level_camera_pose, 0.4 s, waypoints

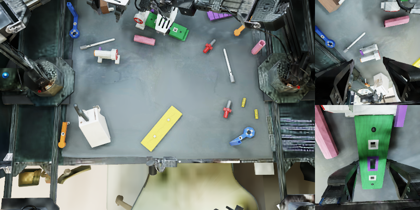R 27 1020 525, -8 100 5, 38 -2 92, 54. L -182 855 481, -7 99 -16, 92 0 -40, 62. Camera 1039, -1 98 18, 100 1 0
R507755381492600505538498592054 L454714370493599484592500460062

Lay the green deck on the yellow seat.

R507753381498600503538498592012
